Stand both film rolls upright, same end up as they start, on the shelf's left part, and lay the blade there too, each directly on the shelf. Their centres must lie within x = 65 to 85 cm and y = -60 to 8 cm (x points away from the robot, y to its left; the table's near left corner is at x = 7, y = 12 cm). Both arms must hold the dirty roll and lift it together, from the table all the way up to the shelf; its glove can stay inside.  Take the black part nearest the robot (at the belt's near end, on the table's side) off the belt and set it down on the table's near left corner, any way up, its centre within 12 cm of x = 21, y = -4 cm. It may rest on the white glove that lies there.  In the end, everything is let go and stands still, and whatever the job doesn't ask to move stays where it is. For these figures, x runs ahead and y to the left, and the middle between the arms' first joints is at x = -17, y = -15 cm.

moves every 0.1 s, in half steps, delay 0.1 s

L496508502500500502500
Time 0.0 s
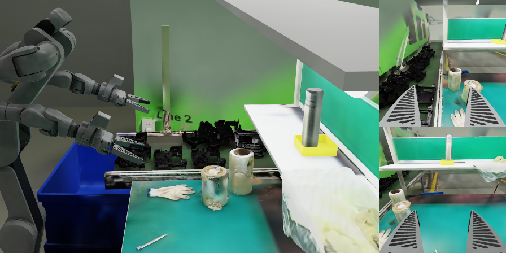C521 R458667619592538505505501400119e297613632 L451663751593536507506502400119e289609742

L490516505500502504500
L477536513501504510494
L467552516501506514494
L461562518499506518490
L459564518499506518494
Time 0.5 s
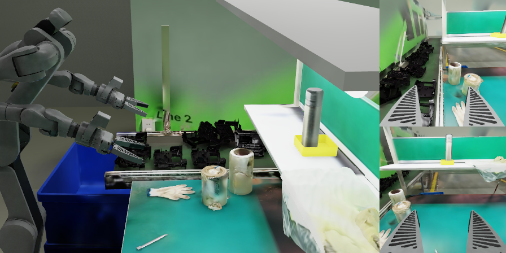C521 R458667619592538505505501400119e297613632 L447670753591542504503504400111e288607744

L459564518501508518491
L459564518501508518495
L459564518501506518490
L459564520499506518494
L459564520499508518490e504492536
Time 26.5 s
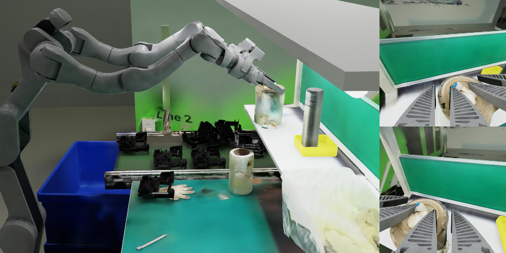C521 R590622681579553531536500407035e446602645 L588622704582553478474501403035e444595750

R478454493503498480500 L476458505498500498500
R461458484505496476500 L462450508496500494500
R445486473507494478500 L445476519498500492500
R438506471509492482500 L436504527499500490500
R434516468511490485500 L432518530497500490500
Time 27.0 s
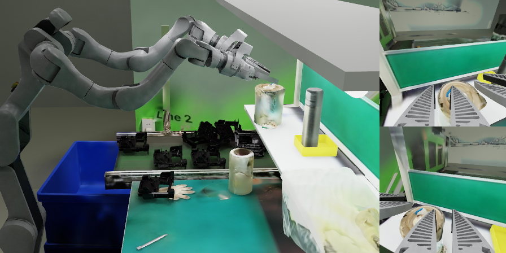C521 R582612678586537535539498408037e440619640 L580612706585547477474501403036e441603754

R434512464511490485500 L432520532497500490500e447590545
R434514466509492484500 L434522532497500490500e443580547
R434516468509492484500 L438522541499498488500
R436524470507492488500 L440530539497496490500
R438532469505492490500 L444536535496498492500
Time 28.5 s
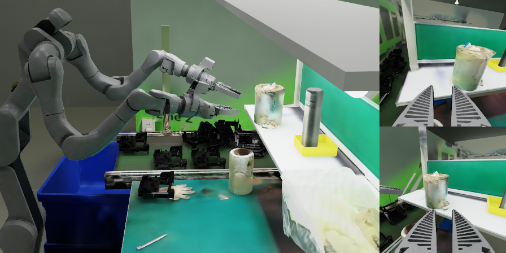C521 R542639658582526550552499415037e401656614 L554643726590539481482494402043e408639772

R457554482496496506500 L497570526498494508505
R457554482496496506500 L497570526498494506500
R457554480496496506500 L497570526500494506505
R455554482496496506500 L495572526500494508500e482506507
R455554482496496506500 L495568526498494508505
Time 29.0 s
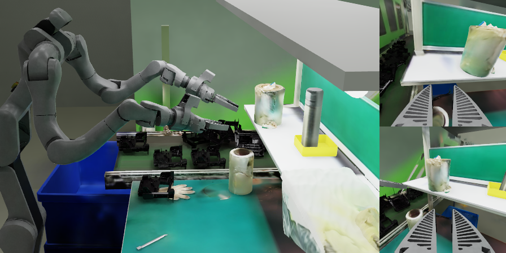C521 R532653652579533551555499416037e390659609 L553660731588544484487490401049e403642772

R455554482496494506500 L495568526498494508500
R457554480496494506500 L497570522498494508500
R457554480494496506500 L499570522498494506500
R457556480494496506500 L501568522498494506505
R455554480496496506500 L503570520498494508505
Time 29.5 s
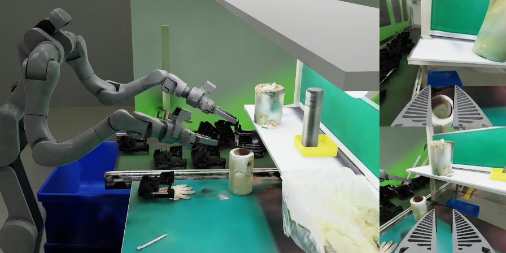C521 R521666648576539553558499418037e379659603 L552676737586549488493487401052e400644772

R457554478496496506500 L507568518500492508500
R457558478496496506500 L511568517500492506500
R457558478494498506500 L517562513500492506500
R457558478494498508500 L519562513500494506500
R457556478496496506500 L523560511500494506500
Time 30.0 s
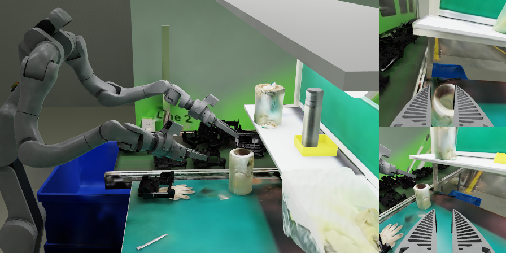C521 R511680643572545553560498420037e369659599 L554694740583554492500486401055e402645769

R457554478496496506500 L525560511502492506500
R455558478494496508500 L522544507500494504500
R457556478494496506500 L518530505500496504500
R459556476496496506500 L510512505
R457556478496496506500 L506500500
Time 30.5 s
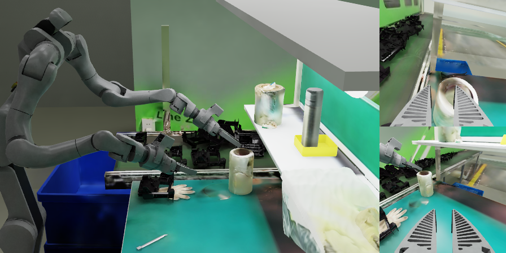C521 R501694638568551553562498422037e360657596 L558707742581559496505486401055e407643766

R457556476494496506500 L504496502
R455556478494496506500 L504496502
R457556476496496508500 L504496502
R457556478496496508500 L502496502
R459554476494498506500 L502498500
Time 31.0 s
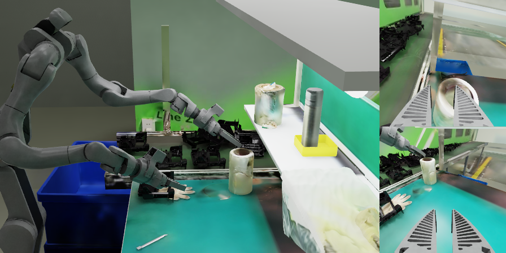C521 R491707633563557553565499424037e353655594 L558707742581559496505486401055e408643765

R457554478496498506500
R457556478496496506500
R457556476494496506500
R457554478494496506500
R455554482496496506500
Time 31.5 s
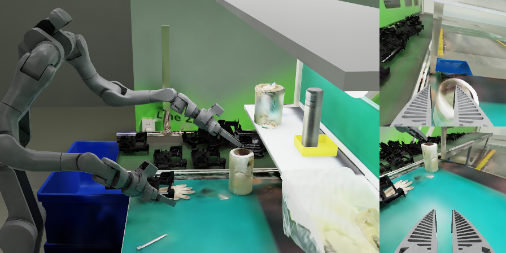C521 R480722626559563551566499425037e347652593 L559706742581559496505486401055e408643765

R455556484496496506500
R455556482496496508500
R457556482496494508500
R457556482496494506500
R461558484498496504500
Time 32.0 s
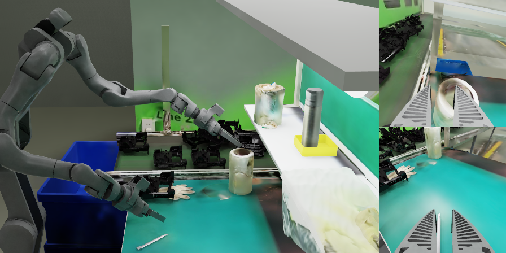C521 R470736621553568550568500427037e344651592 L559706742581559496505486401055e408643765

R465556488498498504500
R478538495
R488530497
R492530498
R496528498
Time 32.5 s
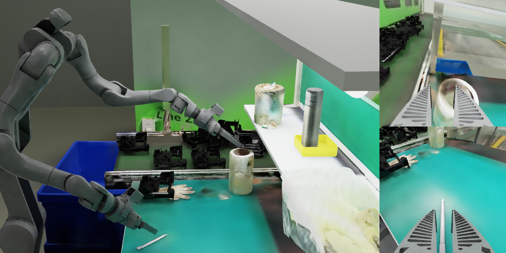C521 R463747618551571549569501428037e344651592 L559706742581559496505486401055e408643765

R500520498
R500516500
R502512500
R504510500
R504508500
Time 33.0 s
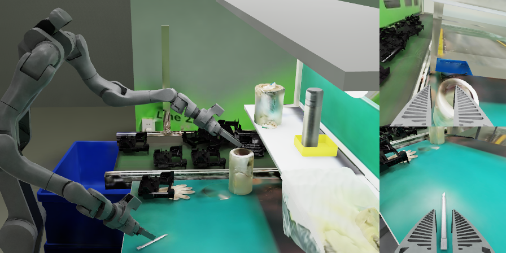C521 R461753618551571549569501428037e345652594 L559706742581559496505486401055e408643765

R504506502
R504506502
R504506502
R504502502
R506498502
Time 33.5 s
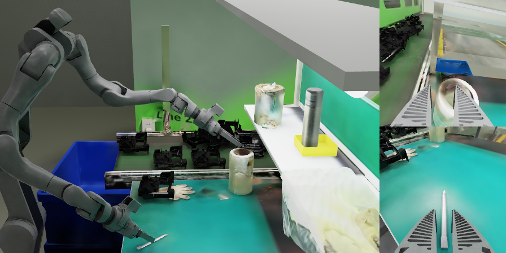C521 R461755617551571549569501428037e345652594 L559706742581559496505486401055e408643765

R506498502
R506498502
R506496502
R506496502
R504498502
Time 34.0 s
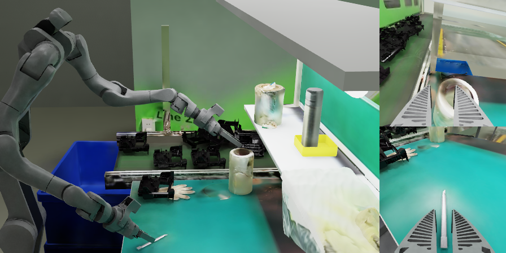C521 R461755617551571549569500428037e346652594 L559706742581559496505486401055e408643765

R504498502
hold
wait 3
R500502500 L502504500
R500504500 L504508500
R500506498 L506508500
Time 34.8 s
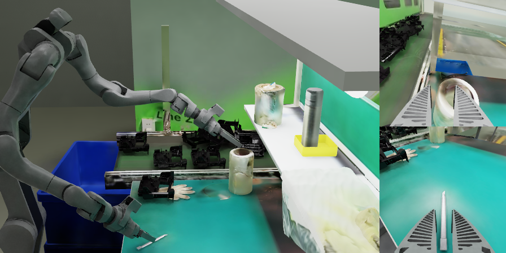C521 R462755618551570549569500428037e346652594 L559707742581559496505486401055e408643765

L504504500
L504504500
R500502500 L504508500
R500504500498500502500 L506510500
R500506500 L506510500
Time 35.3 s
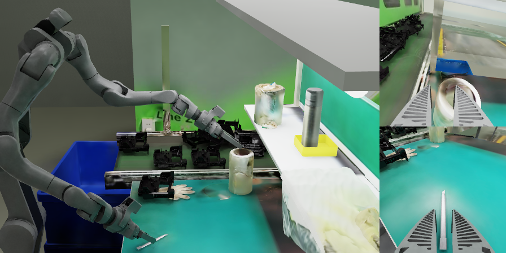C521 R461756617551571549569500428037e346653595 L560709742581559496505486401055e409642765

R500504500 L506508498
R500504498 L506508498
R500504498 L504504500
R500504500 L504506500
R500504500 L504508500
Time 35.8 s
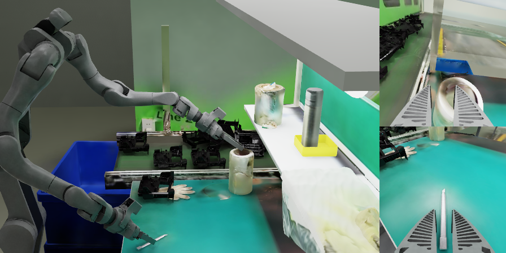C521 R461757617551571549569500428037e347653595 L561711742581559496505486401055e411642764

R500504500 L504510500
R500504500 L504508500
R500506500 L504510500
R500506498 L504510500
L504506500
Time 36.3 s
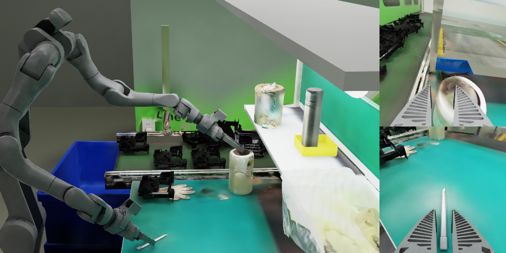C521 R461758617551571549569500428037e347653595 L562713742581559496505486401055e412641763

R502502500 L504504500
L504508500
R500502500 L504510500
L502506500
R500504500
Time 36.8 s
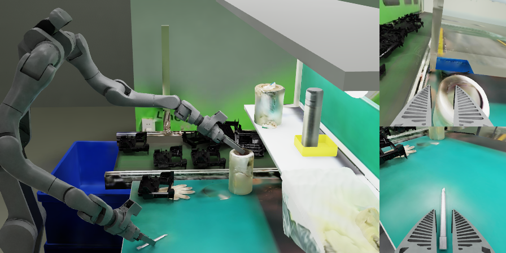C521 R462759617551571549569500428037e348653595 L563715742581559496505486401055e413641762

R500504500
R500506500
R500500500
R500500500
hold
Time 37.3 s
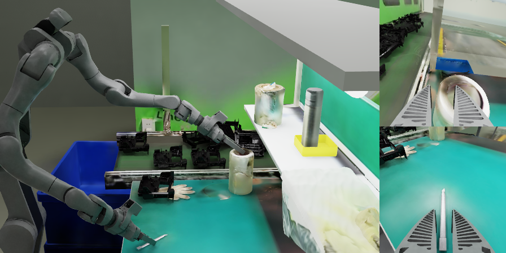C521 R462759617551571549569500428037e348653595 L563715742581559496505486401055e414640762

hold
R500500500500500498463 L500500500500500500460
R500500500500500498463 L500500500500500500460
R500502498500500500483 L500500500500500500463
R498502498500500500490 L500500500500500500475
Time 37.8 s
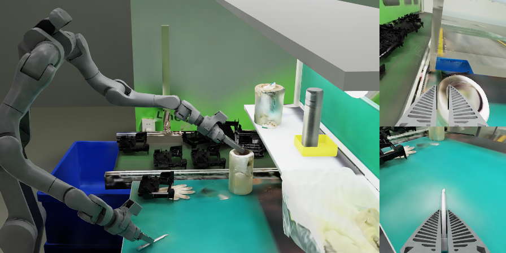C521 R462758617551571549569499428011e348653595 L563715742581558496505486401026e414640762

R500488500500500500490 L496490500500500500475
R504474500500500500490 L492478500500500500475
R508446498 L484454501
R510428501 L480432503
R506438502 L484440497
